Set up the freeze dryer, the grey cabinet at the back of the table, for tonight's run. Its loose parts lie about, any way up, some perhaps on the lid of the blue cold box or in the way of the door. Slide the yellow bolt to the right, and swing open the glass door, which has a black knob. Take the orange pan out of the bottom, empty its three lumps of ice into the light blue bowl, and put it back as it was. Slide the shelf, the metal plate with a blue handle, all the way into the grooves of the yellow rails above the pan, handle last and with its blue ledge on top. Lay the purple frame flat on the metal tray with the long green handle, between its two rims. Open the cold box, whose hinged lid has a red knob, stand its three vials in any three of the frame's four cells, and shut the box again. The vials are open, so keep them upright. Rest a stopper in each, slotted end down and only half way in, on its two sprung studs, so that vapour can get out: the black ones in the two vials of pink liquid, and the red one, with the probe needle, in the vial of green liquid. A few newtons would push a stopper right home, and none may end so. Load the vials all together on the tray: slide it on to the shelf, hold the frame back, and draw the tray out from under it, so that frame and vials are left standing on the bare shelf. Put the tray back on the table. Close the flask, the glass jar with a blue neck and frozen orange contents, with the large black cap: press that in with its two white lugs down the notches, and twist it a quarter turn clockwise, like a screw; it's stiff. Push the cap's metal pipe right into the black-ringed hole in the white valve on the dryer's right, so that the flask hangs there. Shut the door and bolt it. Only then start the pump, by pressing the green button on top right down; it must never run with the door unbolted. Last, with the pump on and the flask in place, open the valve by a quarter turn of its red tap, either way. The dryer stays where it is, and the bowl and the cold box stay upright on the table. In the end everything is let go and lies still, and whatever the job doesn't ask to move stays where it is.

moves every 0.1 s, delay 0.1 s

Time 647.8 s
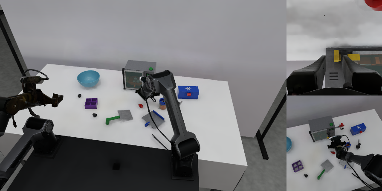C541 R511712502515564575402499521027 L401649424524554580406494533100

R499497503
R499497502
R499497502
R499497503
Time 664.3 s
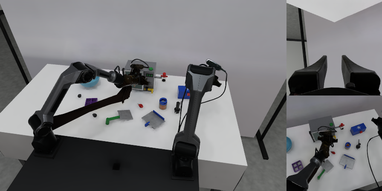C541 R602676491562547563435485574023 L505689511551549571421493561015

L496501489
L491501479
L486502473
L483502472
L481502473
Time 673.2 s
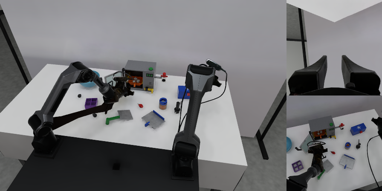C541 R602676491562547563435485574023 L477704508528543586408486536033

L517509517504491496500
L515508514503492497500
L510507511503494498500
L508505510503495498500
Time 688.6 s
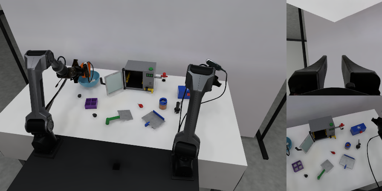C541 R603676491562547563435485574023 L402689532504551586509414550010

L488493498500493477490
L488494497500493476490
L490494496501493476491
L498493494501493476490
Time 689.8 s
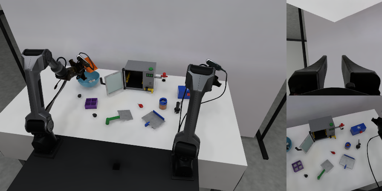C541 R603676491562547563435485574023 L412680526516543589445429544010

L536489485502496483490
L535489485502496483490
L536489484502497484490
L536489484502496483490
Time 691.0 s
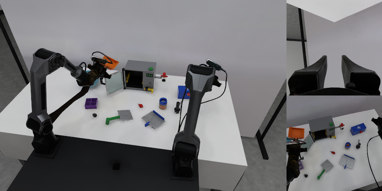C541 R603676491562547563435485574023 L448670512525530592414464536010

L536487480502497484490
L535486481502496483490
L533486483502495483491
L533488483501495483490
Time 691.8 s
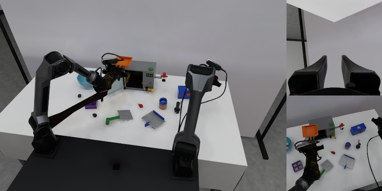C541 R603676491562547563435485574023 L472662499528521594404498529010

L528507484498494487490
L521520488497495493491
L513533493497496499490
L509542495496496502490
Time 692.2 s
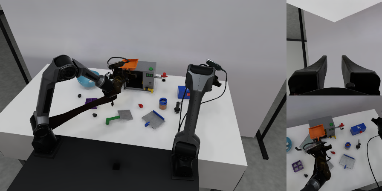C541 R603676491562547563435485574023 L481666494525522594403509524010

L505547497496497505491
L502547499497498507491
L499547501497499509490
L498533502499499507490
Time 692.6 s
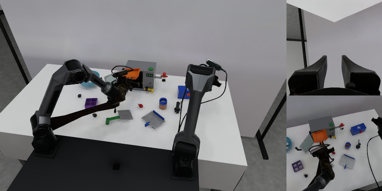C541 R603676491562547563435485574023 L482682493522529593402505522010

L498533502499499507491
L498536502499499507491
L498543502498500508490
L497534502499500507491
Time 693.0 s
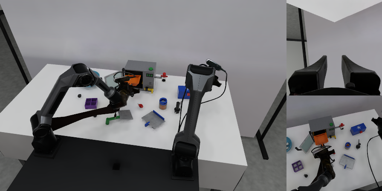C541 R603676491562547563435485574023 L483693493520534592402500521010

L497531503499500506491
L497528504500499505491
L497528504500500505490
L497526504500500505491
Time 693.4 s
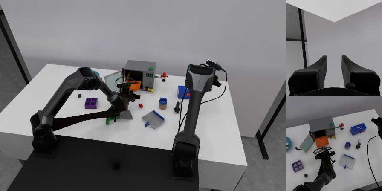C541 R603676491562547563435485574023 L483702493518537591402496521010

L496520504500500504490
L498515506
L498512507
L498511509
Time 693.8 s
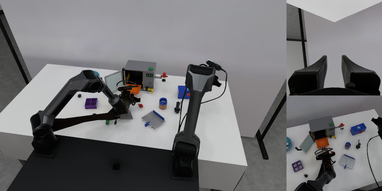C541 R603676491562547563435485574023 L483707494518538591402494521010

L498511509
L498511508
L498511508
L498510506
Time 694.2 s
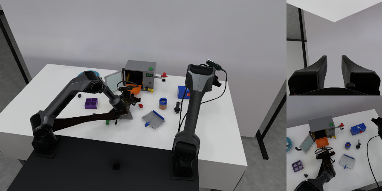C541 R603676491562547563435485574023 L483709496517537591402494521010

L498508504
L498507503
L497507502
L497507502
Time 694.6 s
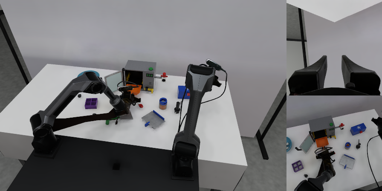C541 R603676491562547563435485574023 L484709497517537591402494521010

L497505501
L498503501
hold
hold
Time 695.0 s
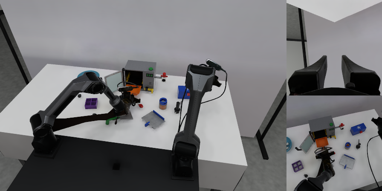C541 R603676491562547563435485574023 L483711497518537591403493522010

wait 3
L501500508
L502500517
L505500528501500500490
L507498533
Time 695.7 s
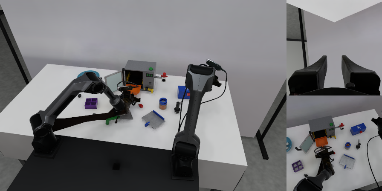C541 R603676491562547563435485574023 L483711501517537591402494521010

L508498535
L509498534
L509498532
L508498529
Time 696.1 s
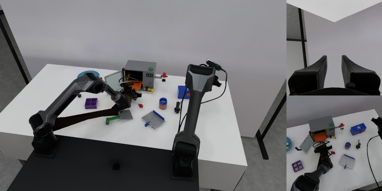C541 R603676491562547563435485574023 L485711513517537592402494521010

L506499523
L505499519
L504499515
L504499513
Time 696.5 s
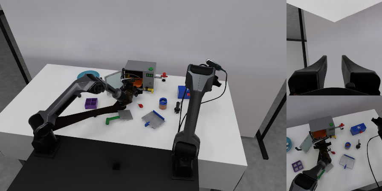C541 R603676491562547563435485574023 L487711520518537591403493522010

L503499511
L503499510
L502499507
L502500507
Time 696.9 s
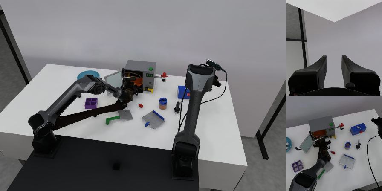C541 R603676491562547563435485574023 L487712523518537591403493522010

L503501507
L503501507
L502500505
L501500502
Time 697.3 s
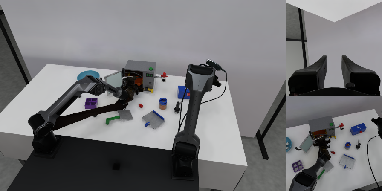C541 R603676491562547563435485574023 L488712525518536591403493522010

hold
hold
hold
L501500500500500500520
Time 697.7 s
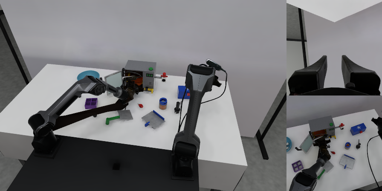C541 R603676491562547563435485574023 L488712525518537591403493522010

L501500500500500500520
L500500500500500500516
hold
hold
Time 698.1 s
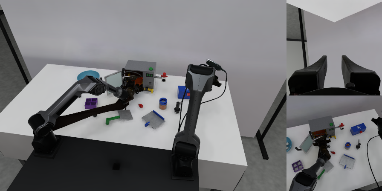C541 R603676491562547563435485574023 L488712525518536591403493522029

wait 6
L498497488
L496493476
L496488466500501500500
L501479460502503500500
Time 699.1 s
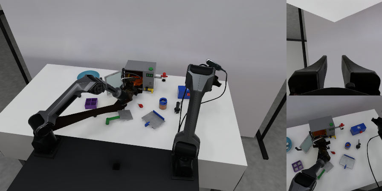C541 R603676491562547563435485574023 L485714519516540590403492521029

L505477468503503499500
L508477468502505499500
L509477465501507500500
L510477460501509500500
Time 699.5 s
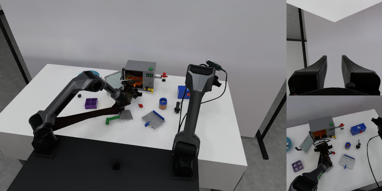C541 R603676491562547563435485574023 L486709508521542589404491527029

L510480468501508500500
L510480468501508499500
L510480466501509499500
L510479460501510499500
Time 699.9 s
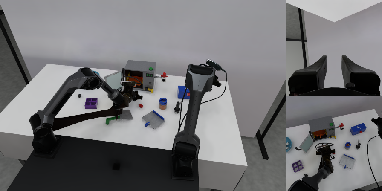C541 R603676491562547563435485574023 L488705497528544585407490536029

L510482467501508499500
L511484466501509498500
L510485464501510498500
L511486458501511498500
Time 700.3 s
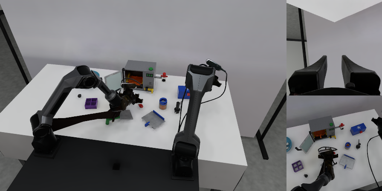C541 R603676491562547563435485574023 L491702485537545581411491545029

L510487467501509498500
L510491466501509499500
L510495464500510499500
L511498458500511500500
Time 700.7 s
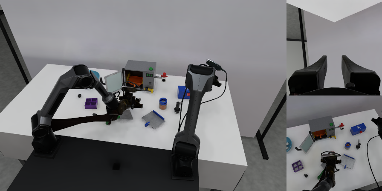C541 R603676491562547563435485574023 L493701473545547576417491555029

L510497466500509499500
L510498466500509499500
L510501465500510499500
L511504459499511500500
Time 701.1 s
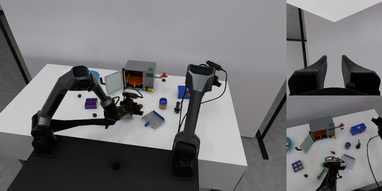C541 R603676491562547563435485574023 L496703462551550570423491563029

L510502467499509499500
L509503469499509499500
L508503471499508499500
L507504471499508499500
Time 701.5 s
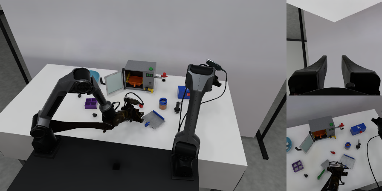C541 R603676491562547563435485574023 L499706451558553563430492571029

L507503474500508499500
L505503480500506499500
L504503484500505499500
L503502486501504499500
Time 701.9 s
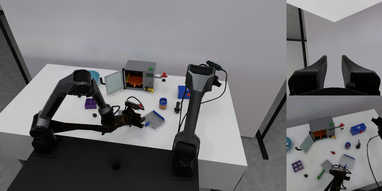C541 R603676491562547563435485574023 L500707445562554558435493576029

L503502487501503499500
L503501488501503499500
L502501489500503499500
L502501490500503499500
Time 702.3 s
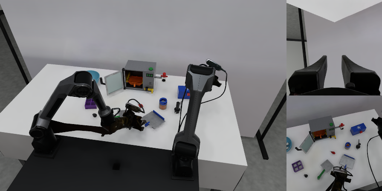C541 R603676491562547563435485574023 L501708441563554555438493578029

L502501491
L502501493
L501500495
L500499497
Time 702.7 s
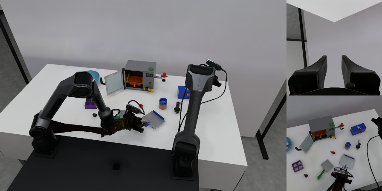C541 R603676491562547563435485574023 L501709440564555554439494579029

L500498498
L500498498
L501498498
L501498498
hold
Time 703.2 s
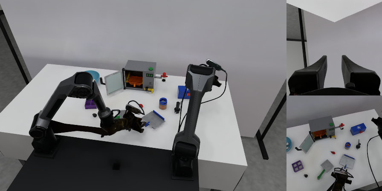C541 R603676491562547563435485574023 L501709439565554554439494579029

hold
hold
hold
L503508503
L506513506
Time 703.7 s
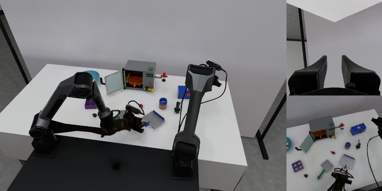C541 R603676491562547563435485574023 L501709439565554554439493579029

L508515508
L509511509
L508507510
L508505509
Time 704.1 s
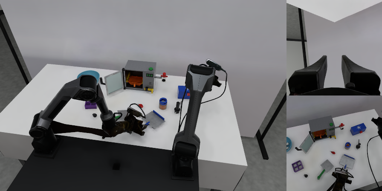C541 R603676491562547563435485574023 L503715440565555553440493580029

L507504508
L506502507
L506502507
L506502508
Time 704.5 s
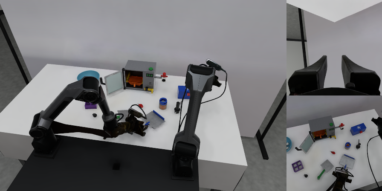C541 R603676491562547563435485574023 L504717441565555553440493580029

L506502508
L505500507
L504498506
L503497505
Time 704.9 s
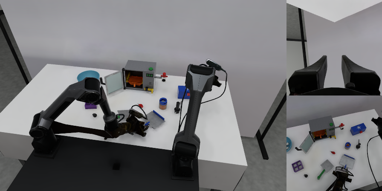C541 R603676491562547563435485574023 L505719441565555553440493580029

L503496505
L503496505
L503497504
L502498503500500500471
L500499501500500500471
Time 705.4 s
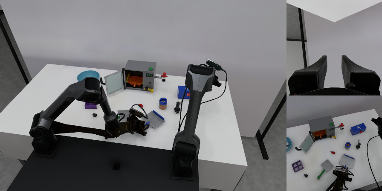C541 R603676491562547563435485574023 L506718442565554554440493579016

L500500500500500501484
L500500499500500501491
L500500499500500501491
L500500499500500500491
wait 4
L499488500
L499476500
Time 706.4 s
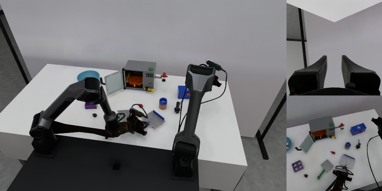C541 R603676491562547563435485574023 L506718443565554554440493579010

L493468511503496502491
L489463523506492502491
L484470534509488504491
L479478541510485505491
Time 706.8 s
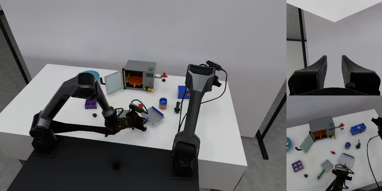C541 R603676491562547563435485574023 L503709446560554559436488576010

L481485536508487505491
L485485534507487504491
L489484530507489502491
L491483527507490501491
